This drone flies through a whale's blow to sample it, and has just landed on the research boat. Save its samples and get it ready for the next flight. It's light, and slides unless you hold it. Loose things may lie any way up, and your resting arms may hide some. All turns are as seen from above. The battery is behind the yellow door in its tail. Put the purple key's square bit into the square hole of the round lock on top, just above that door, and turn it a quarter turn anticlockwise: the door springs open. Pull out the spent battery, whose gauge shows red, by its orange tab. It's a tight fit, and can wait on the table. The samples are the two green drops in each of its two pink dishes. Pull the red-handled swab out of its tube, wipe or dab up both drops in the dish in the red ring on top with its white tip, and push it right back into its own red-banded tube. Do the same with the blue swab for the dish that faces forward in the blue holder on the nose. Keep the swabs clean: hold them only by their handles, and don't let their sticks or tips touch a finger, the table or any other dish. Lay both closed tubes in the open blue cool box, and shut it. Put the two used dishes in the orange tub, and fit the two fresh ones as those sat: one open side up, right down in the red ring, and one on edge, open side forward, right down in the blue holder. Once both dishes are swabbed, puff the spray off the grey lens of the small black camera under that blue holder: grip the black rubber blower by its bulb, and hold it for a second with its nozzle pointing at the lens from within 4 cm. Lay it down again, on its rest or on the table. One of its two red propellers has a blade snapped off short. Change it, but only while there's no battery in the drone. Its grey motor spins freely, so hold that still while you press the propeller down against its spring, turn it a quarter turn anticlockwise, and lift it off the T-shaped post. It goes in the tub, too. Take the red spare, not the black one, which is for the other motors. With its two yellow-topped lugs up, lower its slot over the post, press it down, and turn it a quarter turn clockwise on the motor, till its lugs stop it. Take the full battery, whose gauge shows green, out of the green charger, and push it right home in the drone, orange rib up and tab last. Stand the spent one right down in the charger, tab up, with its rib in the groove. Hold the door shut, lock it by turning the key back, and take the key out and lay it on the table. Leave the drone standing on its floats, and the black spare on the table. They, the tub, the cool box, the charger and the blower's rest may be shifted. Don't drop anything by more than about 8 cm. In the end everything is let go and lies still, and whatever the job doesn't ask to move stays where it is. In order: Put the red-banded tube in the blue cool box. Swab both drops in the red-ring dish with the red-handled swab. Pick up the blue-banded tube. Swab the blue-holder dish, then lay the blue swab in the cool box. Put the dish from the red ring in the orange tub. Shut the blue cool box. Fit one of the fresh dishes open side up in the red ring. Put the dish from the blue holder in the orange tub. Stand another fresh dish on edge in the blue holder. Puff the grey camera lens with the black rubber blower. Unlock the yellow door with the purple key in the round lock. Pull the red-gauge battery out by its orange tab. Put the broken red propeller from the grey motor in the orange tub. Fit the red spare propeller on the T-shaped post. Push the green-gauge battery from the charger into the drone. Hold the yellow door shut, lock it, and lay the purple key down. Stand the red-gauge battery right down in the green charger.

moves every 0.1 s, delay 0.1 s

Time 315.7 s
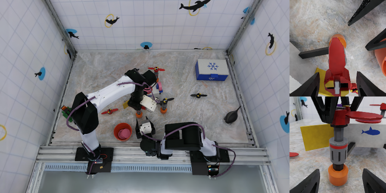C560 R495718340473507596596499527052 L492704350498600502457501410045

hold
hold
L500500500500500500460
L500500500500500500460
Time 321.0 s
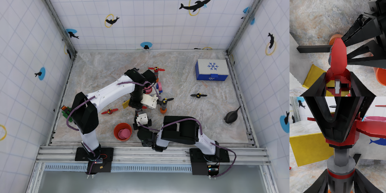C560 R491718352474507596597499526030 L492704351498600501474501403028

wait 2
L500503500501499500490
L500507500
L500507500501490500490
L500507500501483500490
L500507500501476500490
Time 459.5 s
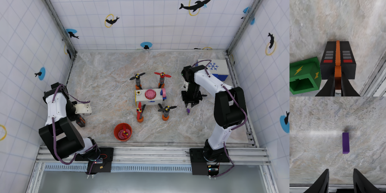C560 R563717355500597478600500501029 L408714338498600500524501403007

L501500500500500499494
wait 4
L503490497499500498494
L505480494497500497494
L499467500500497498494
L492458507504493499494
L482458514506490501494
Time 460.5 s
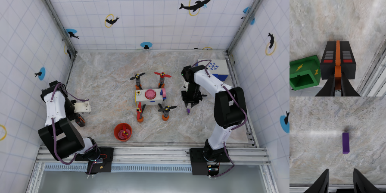C560 R563717355500597478600500501029 L407707339499600501525501403007

L477462516506488501494
L472473519506488502494
L468482522506488502494
L468487522506489503494
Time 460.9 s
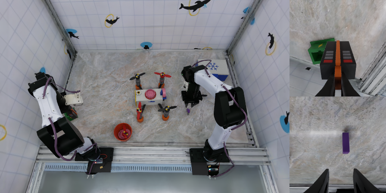C560 R563717355500597478600501501029 L400697344495600508534509406007

L467491522506489503494
L468494522507489503494
L470497521507490504494
L475497520507492504494
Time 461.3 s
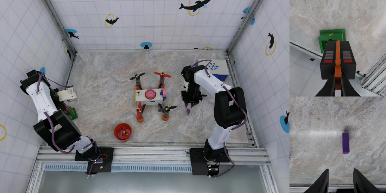C560 R563717355500597478600500501029 L391695348494599510543512411007

L482501517506494504494
L486504515506496504494
L489507512505497503494
L491507510504497503494
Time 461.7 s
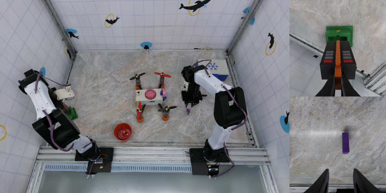C560 R563717355500597478600500501029 L389696349492599512545515412007

L493508508503497502494
L493507507502497501494
L494509505502497501494
L495510505
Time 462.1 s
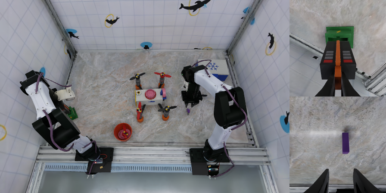C560 R563717355500597478600500501029 L389698350492599512546515412007

L495508505502498501494
L494504506502498501494
L493501508503498502494
L493501508503498502494
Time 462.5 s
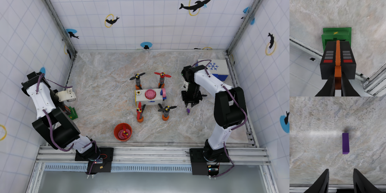C560 R563717355500598478600500501029 L390700349493599511546513412007

L493501508503498502494
L493501507503497502494
L494501506502498502494
L495501504
L497502502
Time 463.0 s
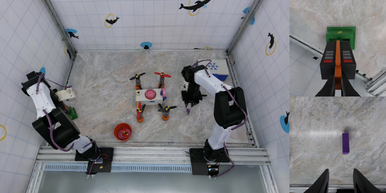C560 R563717355500598478600500501029 L388699351491599513547516413007

L498502501
hold
hold
hold
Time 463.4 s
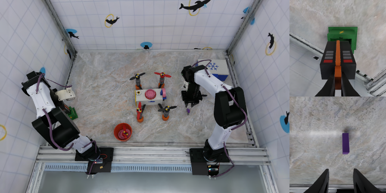C560 R563717355500598478600500501029 L388700351491599513547516413007

hold
L498502500501499501494
L496504502502499503494
L498507501
L499507501501499502494
L499504500
L500503498
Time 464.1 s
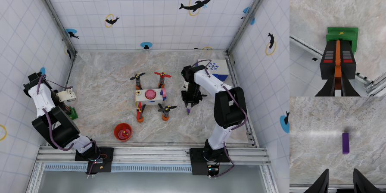C560 R563717355500598478600500501029 L388703351491599513548516414007

L503501494501500501494
L505499491
L505500491
L505502490499500501494
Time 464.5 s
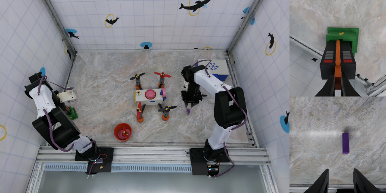C560 R563717355500598478600500501029 L388704350489598515549518414007

L504504492498501500494
L504507494497501499494
L504506493496501499494
L505506492496501498494
L505505492496501498494
L505505492496501498494
L505506492496501498494
L505506492495501498494
L504509493493501497494
L503512495491501496494
L502516497490501495494
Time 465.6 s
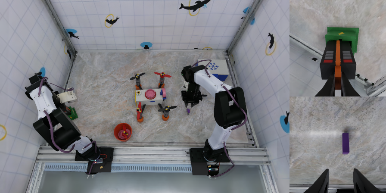C560 R563717355500598478600500501029 L388704350489598515549518414007

L501519499489501494494
L501522500488500494494
L500523500489500495494
L500525500489500495494
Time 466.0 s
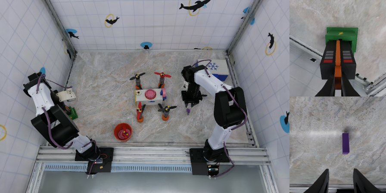C560 R563717355500598478600500501029 L387704351493599511549513414007

L501527500490501496494
L500529502490501496494
L499531503491500495494
L499532503491500495494
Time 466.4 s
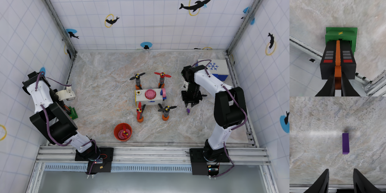C560 R563717355500598478600500501029 L387704352494599508549510414007

L499532503492500496494
L500532502493500497494
L500532502493500497494
L500532502493501497494
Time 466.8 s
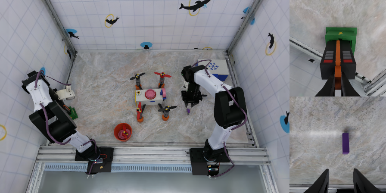C560 R563717355500598478600500501029 L387704352495600507550509414007

L499532502493501497494
L500532502493501497494
L500532502493501497494
L500532502493501497494
L500532502493501497494
L500532502493501497494
L500532502493501497494
L500532502493501497494
L500532502493501497494
L500500500500500500494
hold
L500503500
L499503501
L500500501
L500497501
L500494501
L500491501
L500488501
L500486501
L500486501
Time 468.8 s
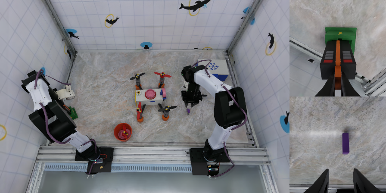C560 R563717355500598478600500501029 L387703352495600506550508414007

L500488502
L501489500503501503494
L503489498505501505494
L503491498506502506494
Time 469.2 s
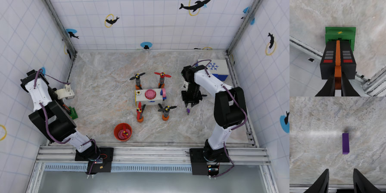C560 R563717355500598478600500501029 L387702352495600506550508414007

L503490498507502507494
L500491502507502507494
L498494503505502506494
L497494504504502505494
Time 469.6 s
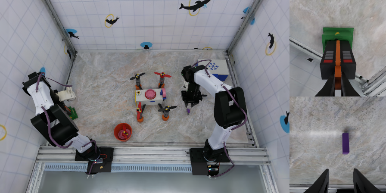C560 R563717355500598478600500501029 L388703350493599509550511414007

L497494505504502504494
L497494504503502504494
L498494504503502504494
L498494504503502504494
L498494504503502504494
L497494503503501504494
L497494504503501503494
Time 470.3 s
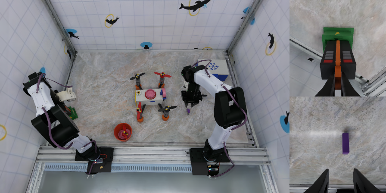C560 R563717355500598478600500501029 L388703350492599510549513414007

L498494503502501502494
L500495501
L501496501
L501496501
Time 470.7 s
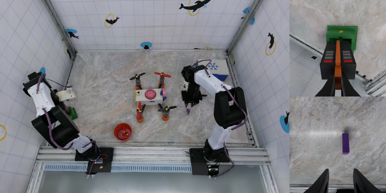C560 R563717355500598478600500501029 L387702351490599512549515414007

L501497501
L501497501
L500498501
L500498501
L500498500
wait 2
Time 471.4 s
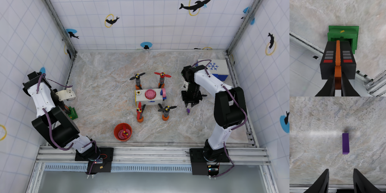C560 R563717355500598478600500501029 L387701351489599513548516414007

hold
hold
L502501500501500500494
L502502501503500500494
L501505500
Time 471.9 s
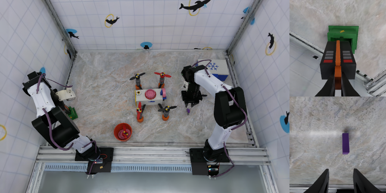C560 R563717355500598478600500501029 L387701351489599513548516414007

L501509500
L502512498
L503513496500500499494
L503510495
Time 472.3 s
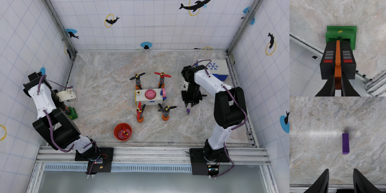C560 R563717355500598478600500501029 L388701350489599513548516414007

L504508494
L502507496
L501509497
L500511498500499499494
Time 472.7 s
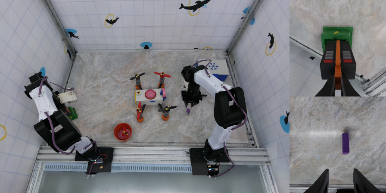C560 R563717355500598478600500501029 L390702348489599513547517414007

L500514499
L500514500499499498494
L499513500
L499512500
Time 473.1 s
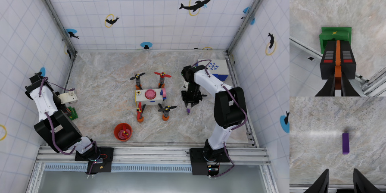C560 R563717355500598478600500501029 L390703348489599513547516413007

L499512500
L499512500
L499512500
L499512500
L500512501
L500512501
L500512500
L500512500
L500512501
L500512501
L500512501
L500508500
L500504500
L501501500500500499494
L501497499
L501493500
L500490500
L500486500
L501483500
L501487499
L502492498
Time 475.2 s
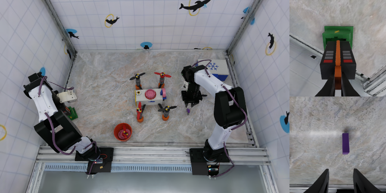C560 R563717355500598478600500501029 L390700348489598514547517414007

L501495500
L498496503
L496496506
L495498507500499499494
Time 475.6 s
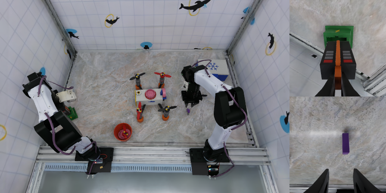C560 R563717355500598478600500501029 L389699349488598514547518414007

L497500505
L497500505
L496501506
L496503506
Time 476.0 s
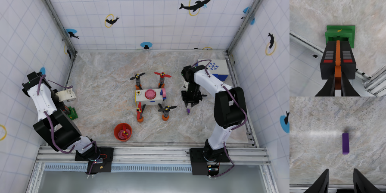C560 R563717355500598478600500501029 L389699349489599513547517414007

L496504506
L496503505
L496503505
L497503504
